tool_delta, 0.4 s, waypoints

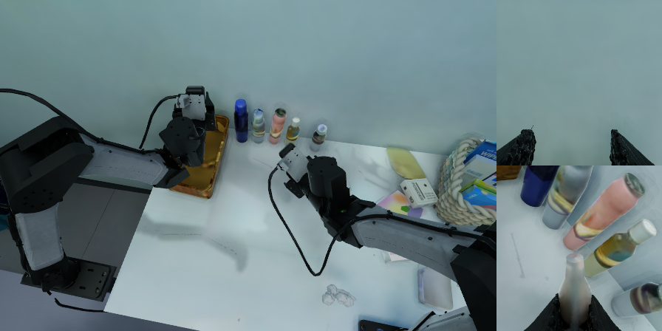R 120 599 357, -27 45 85, 72 -50 49, 17. L -136 517 507, -2 -3 100, 100 5 3, 51. Camera 710, 0 87 50, 100 0 0

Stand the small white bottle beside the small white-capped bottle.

R489565553460516550483 L500500500500500500501
